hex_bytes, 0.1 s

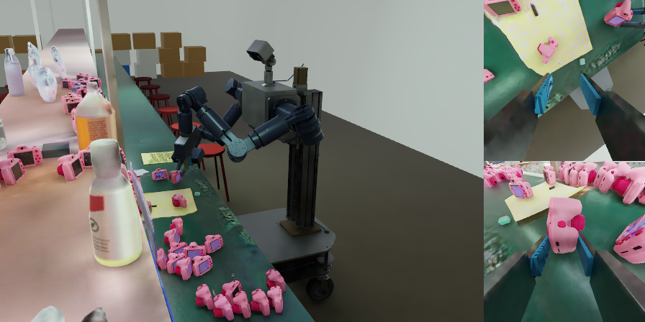R -319 803 2013, -29 52 -80, -91 10 40, 32. L -232 647 1716, -2 96 27, 24 -26 94, 37. Base. Head 10 45. Camera 847, 0 34 94, 100 0 0

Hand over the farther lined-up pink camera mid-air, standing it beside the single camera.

7F6806809800800800FFF8008008008008008009A1800800800800800
